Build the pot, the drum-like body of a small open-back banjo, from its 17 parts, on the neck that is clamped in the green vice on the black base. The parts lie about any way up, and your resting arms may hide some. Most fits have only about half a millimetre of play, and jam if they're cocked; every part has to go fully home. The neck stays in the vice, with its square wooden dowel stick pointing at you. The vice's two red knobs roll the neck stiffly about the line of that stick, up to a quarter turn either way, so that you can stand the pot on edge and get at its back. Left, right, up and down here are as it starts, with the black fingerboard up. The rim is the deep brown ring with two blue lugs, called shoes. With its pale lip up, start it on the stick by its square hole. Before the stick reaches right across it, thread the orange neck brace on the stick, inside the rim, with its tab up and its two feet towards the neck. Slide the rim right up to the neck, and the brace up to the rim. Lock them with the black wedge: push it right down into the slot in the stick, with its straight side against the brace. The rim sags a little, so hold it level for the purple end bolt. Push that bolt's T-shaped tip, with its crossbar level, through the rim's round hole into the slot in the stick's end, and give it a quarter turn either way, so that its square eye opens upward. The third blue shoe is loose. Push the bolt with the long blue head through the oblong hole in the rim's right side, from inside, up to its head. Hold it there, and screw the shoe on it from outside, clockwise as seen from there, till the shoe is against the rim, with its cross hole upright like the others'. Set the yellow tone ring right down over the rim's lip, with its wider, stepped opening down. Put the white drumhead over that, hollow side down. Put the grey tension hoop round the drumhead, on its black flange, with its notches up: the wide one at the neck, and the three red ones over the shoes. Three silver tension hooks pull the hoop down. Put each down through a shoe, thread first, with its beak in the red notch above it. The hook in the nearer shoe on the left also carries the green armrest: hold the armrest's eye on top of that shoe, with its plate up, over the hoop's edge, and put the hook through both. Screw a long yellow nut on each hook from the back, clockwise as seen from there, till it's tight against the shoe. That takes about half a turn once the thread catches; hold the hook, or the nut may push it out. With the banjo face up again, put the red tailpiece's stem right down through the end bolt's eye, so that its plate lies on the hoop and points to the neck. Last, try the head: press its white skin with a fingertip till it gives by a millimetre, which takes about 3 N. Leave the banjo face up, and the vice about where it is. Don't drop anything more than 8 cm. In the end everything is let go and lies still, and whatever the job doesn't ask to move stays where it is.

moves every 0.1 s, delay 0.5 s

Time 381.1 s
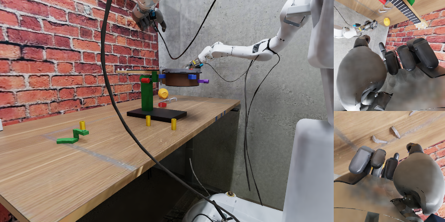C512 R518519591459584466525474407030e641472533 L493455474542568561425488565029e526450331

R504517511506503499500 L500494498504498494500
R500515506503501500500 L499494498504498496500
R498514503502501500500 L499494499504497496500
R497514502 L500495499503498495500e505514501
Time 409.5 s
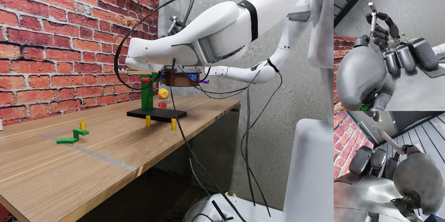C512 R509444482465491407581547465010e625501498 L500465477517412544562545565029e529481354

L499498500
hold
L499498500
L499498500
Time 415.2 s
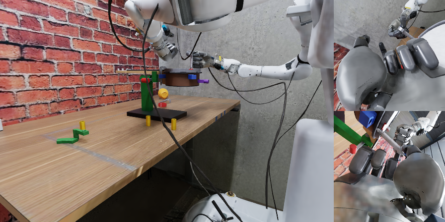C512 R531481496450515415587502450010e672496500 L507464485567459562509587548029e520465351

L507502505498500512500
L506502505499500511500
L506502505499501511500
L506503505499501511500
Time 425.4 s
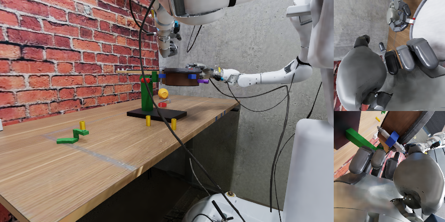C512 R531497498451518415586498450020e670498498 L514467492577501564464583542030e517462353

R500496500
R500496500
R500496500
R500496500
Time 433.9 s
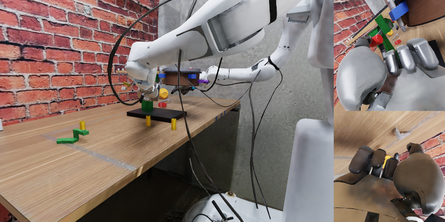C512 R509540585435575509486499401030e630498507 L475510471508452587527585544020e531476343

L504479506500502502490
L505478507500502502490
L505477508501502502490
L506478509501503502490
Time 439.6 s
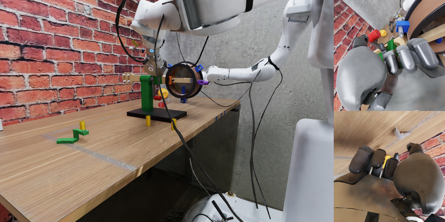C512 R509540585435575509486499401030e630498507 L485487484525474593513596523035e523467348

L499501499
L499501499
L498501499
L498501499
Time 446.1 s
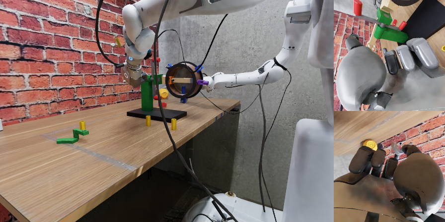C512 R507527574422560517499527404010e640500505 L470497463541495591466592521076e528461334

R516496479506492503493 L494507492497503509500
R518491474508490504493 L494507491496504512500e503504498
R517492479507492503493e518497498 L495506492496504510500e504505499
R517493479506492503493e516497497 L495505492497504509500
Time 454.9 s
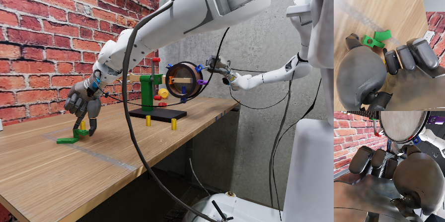C512 R552495494421531448550582472010e674493504 L428549400472586458416499555076e529466336

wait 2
L501500501500500500460
L501500501500500500460
L501500501500500499460
L500501500500500499467
L499500500500500500479
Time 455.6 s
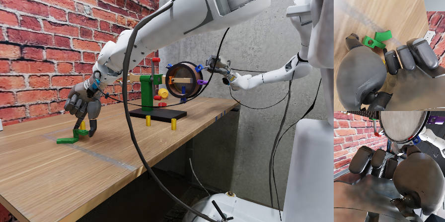C512 R552495494421531448550582472010e674493504 L428549400472586458416500555076e529466336

hold
hold
hold
hold
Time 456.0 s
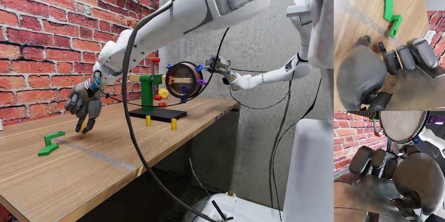C512 R552495494421531448550582472010e674493504 L429549401472586458417500555011e529466336

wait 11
L499480499500498500540
L498460499500495501540
L491460499502489503540
L489473499503484504540
L493488498504482503532
L495493500505483502515
L495494498507483502500
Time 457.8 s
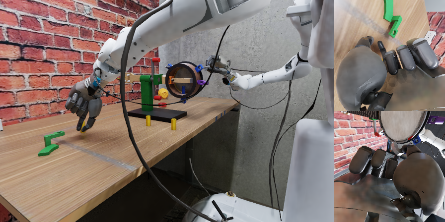C512 R552495494421531448550582472010e674493504 L429545400474586457415501553024e528465336

L494493498508483502500
L495495497509483502500
L496496498510483502500
L497497497510483502500
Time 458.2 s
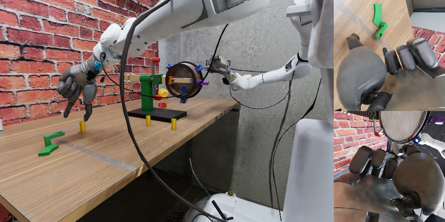C512 R552495494421531448550582472010e674493504 L425535398479587455406495533074e528465336

L497496497510484502500
L497497496511484502500
L497497496511484502500
L497498495511484502500
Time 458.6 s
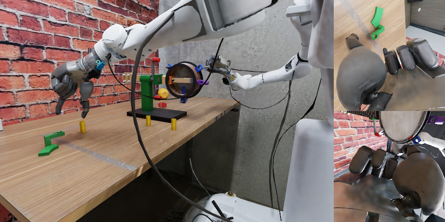C512 R552495494421531448550582472010e674493504 L422533397487591461401489508075e529470340

L497498496511485502500
L498498495511485502500
L498498495512484503500
L498498495512484503500
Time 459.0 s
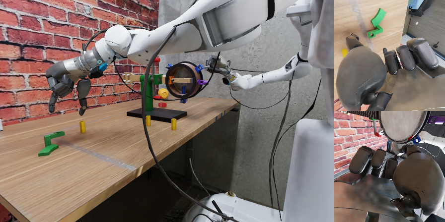C512 R552495494421531448550582472010e674493504 L421531396491596473402486483075e530475344

L498499495511484503500
L498499495511484503500
L498498496512485504500
L497497496511484504500
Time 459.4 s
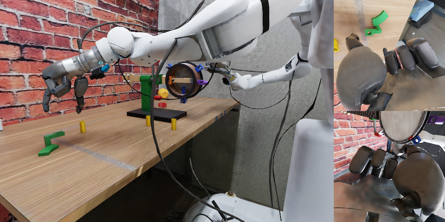C512 R552495494421531448550582472010e674493504 L419530395492599486409487460075e531480349

L498499495511484504500e507516528
L499502496510484504500e509517534
L499505494510483504500
L499511495507488501500
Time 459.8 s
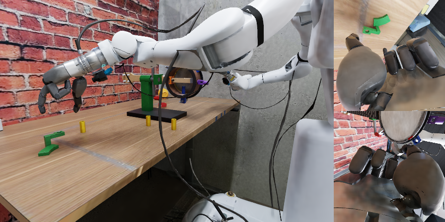C512 R552495494421531448550582472010e674493504 L419530393489599500421491439075e532484355

L497509500504494500500
L497507500502497501500e507507519
L498507501e509508520
L500510500502498499500
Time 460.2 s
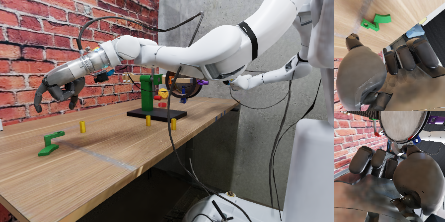C512 R552495494421531448550582472010e674493504 L418529391481598510437496422075e534490365

L500511497501497499500
L498507499
L498503501e504502511
Le504502509
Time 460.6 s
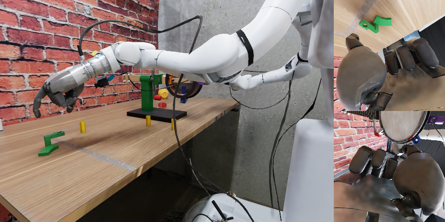C512 R552495494421531448550582472010e674493504 L417532391478597513444498417075e536492373

hold
hold
hold
hold
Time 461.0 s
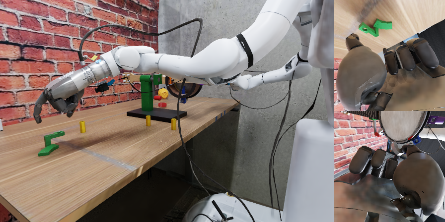C512 R552495494421531448550582472010e674493504 L417535391478597513446499416075e538494377

hold
hold
hold
L497512502
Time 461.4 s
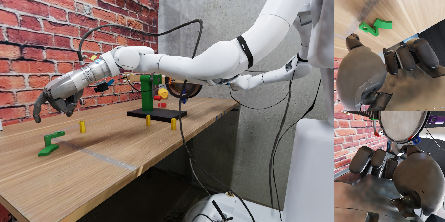C512 R552495494421531448550582472010e674493504 L417536391478597513446500416075e539494380

L495521504
L496522505
L496516503
L495512502e501498514
L497512502e501498513
L498510501
L498506500
L497504501501499500489
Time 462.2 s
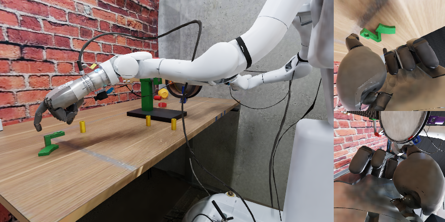C512 R552495494421531448550582472010e674493504 L415543392478597513446499416076e539494383

L497504502501499500489
L497505502500500500495
L498506502
L498505501
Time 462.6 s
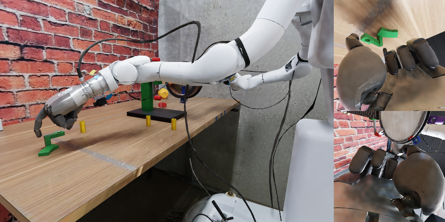C512 R552495494421531448550582472010e674493504 L414547393479597513446500416076e539494387

L499502501
hold
L499498501
L499498500
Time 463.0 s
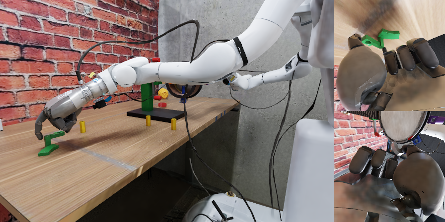C512 R552495494421531448550582472010e674493504 L413550393479597513446500416067e539493388

L499498500
hold
hold
hold
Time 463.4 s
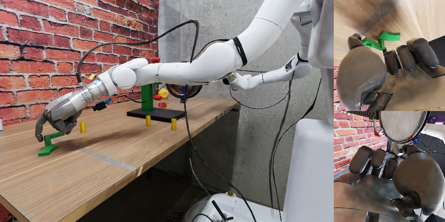C512 R552495494421531448550582472010e674493504 L413551393479597513446500416067e538492388

hold
hold
L499499499
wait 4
L500499500500500500460
L500499500500500500460
L500500500500500501460
L500500500499500501460
L500501499499500500460
L501502500
hold
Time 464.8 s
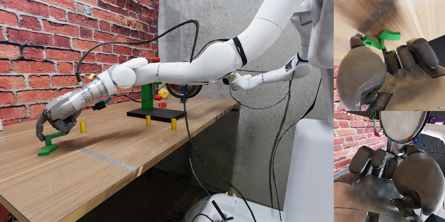C512 R552495494421531448550582472010e674493504 L413550393479597514446500416057e538492388

hold
hold
hold
L501497500500507500490
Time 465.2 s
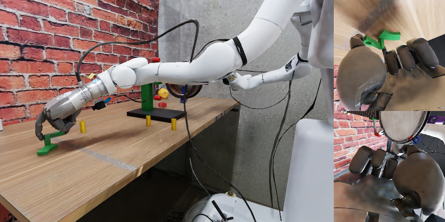C512 R552495494421531448550582472010e674493504 L413550393478597513446499416057e538492388

L501493499501514500490
L502495493500518500490
L503500493500518500490
L504502494500518500490
L503502493500517499490
L502502492499517499490
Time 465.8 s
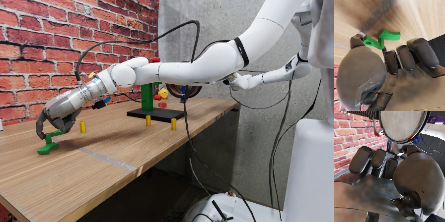C512 R552495494421531448550582472010e674493504 L412548394480596516438500421057e540494383

L502501492500518500490
L502502492500518500490
L502502491500517500490
L501503492500517499490
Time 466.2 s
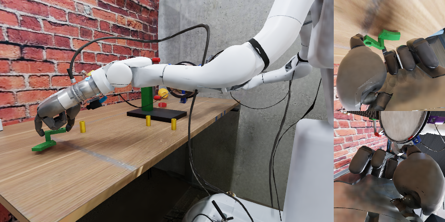C512 R552495494421531448550582472010e674493504 L413548393485596522420501440057e544497368

L501503491500517499490
L500504491500516500490
L499504493500517500490
L499503495500510500490
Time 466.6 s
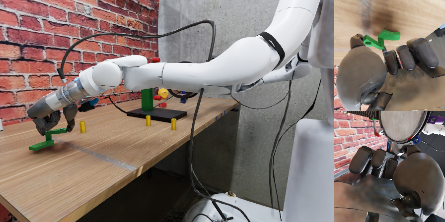C512 R552495494421531448550582472010e674493504 L414547393491596525408501461057e544495358

L498501496
hold
hold
hold
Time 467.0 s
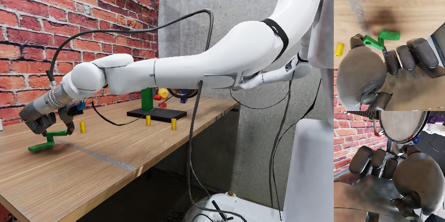C512 R552495494421531448550582472010e674493504 L415549391499596527401502488057e540490350

hold
L500501501
L500502500
L500503500
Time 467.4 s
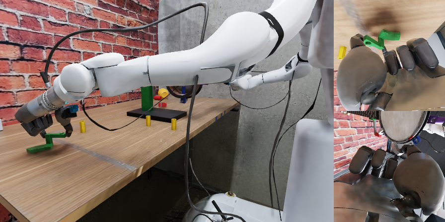C512 R552495494421531448550582472010e674493504 L414550390499596527400502490057e537487349

L500503500
L500503501
L501504501
L501504500
L500500500
hold
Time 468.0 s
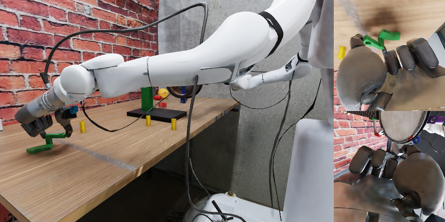C512 R552495494421531448550582472010e674493504 L414550390499596527400502490057e537487350

hold
hold
hold
L500501500500500500516
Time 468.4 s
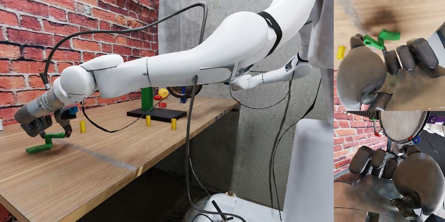C512 R552495494421531448550582472010e674493504 L414550390498596527400501490057e537487350

L500501500500500500516
L500501500500500500515
hold
hold
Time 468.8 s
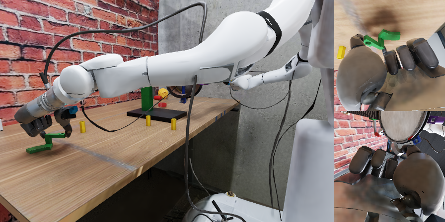C512 R552495494421531448550582472010e674493504 L414550390499596527400502490057e536487350

hold
hold
hold
hold
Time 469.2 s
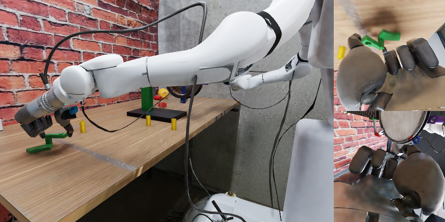C512 R552495494421531448550582472010e674493504 L414550390499596527400502490067e536487350

L500499500494500500500
L500499500487500500500
L501497502484501500500
L502498502484501499500
L501498502484501499500
L499496503485501500500
L499496503485501500500
L499497502484501499500
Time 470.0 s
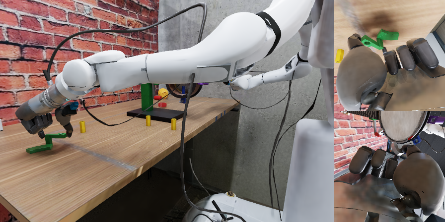C512 R552495494421531448550582472010e674493504 L413550390499599516400501490067e536487351

L499497503484501499500
L499496504485501500500
L500497504485501500500
L500498504484501499500
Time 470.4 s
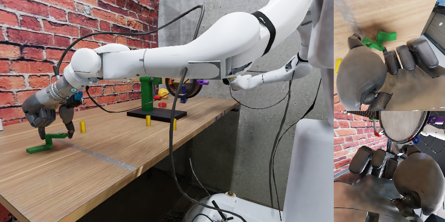C512 R552495494421531448550582472010e674493504 L414550389501600493400500491067e535486353

L500498505484501499500
L500498504485501499500
L500499503491501499500
L500500502
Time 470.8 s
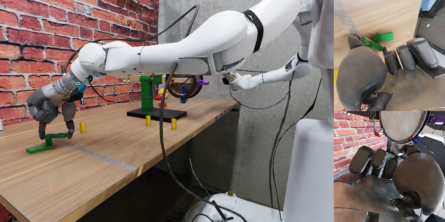C512 R552495494421531448550582472010e674493504 L414549389502595468400499492067e531484358

hold
hold
hold
L500501500
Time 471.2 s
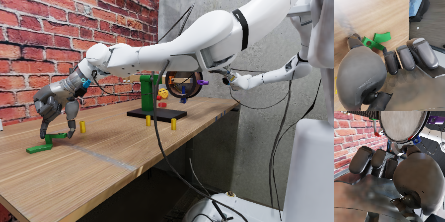C512 R552495494421531448550582472010e674493504 L414549390503587451400499493067e528482362

L500502501
L500502501500500500460
L500501501501500500460
L500500501501500500460
L500500500500500500460
L500500500500500500460
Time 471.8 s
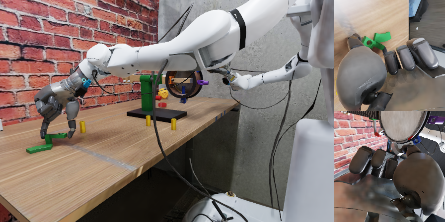C512 R552495494421531448550582472010e674493504 L414549390503586450400500493067e527482364

hold
hold
hold
hold
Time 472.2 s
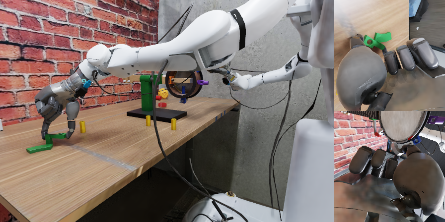C512 R552495494421531448550582472010e674493504 L414549391503587450400500493057e527482363

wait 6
L500480500
L500461500
L506452509504505501490
L516456518508510500490
L523470521509513500490
L524480520508514500490
L519489514505510500490
L519489513505510502490
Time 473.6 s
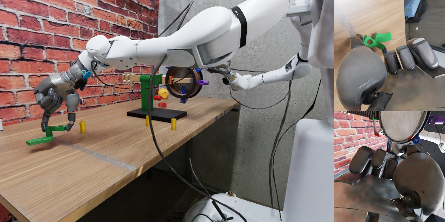C512 R552495494421531448550582472010e674493504 L415540391503587451400500494057e527481360

L523488517507513503490
L519491513505511502490
L520492512505510502490
L524489516507512503490
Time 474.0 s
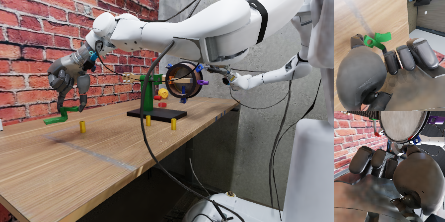C512 R552495494421531448550582472010e674493504 L423529400496592461401501511057e531481350

L520491513506510502490
L520492511506509503490
L524489515507511504490
L523491513506510503490
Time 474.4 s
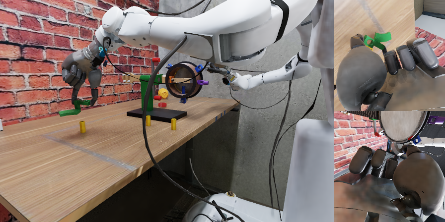C512 R552495494421531448550582472010e674493504 L431525406488595470404496527057e536481342

L522491511506509503490
L525489514508510504490
L523491513507509503490
L524492511508508503490
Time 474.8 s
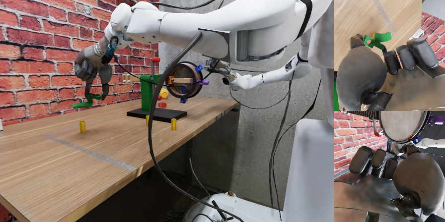C512 R552495494421531448550582472010e674493504 L439520413480596482409489540057e542482336

L527489514510509503490
L526491513508508502490
L525491512508507502490
L528488514511508503490
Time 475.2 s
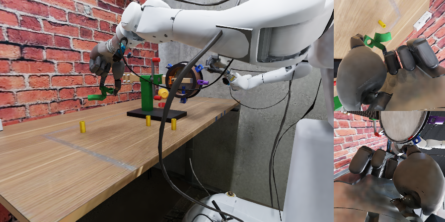C512 R552495494421531448550582472010e674493504 L448516419474596495416480551057e548482331

L526491512510508502490
L526492511509507501490
L528488513511507502490
L527489512510506502490
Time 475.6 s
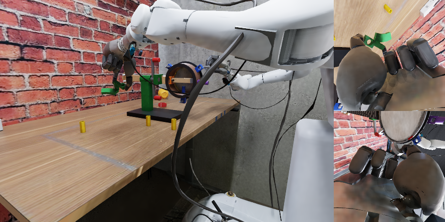C512 R552495494421531448550582472010e674493504 L458512425470595510424470557057e555483327

L527491511510506501490
L529489512512507500490
L527490511511506500490
L527490510511505500490
